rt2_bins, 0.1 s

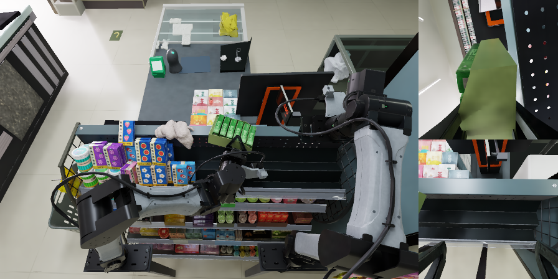R 280 -328 296, 45 1 -89, 0 -100 -2, 98. L 304 -105 208, 96 -24 -10, -7 16 -98, 45. Camera -80 -27 825, 54 1 -84, -1 -100 -2

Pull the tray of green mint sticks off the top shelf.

0 128 128 128 128 128 128 0 133 128 125 127 126 127 150
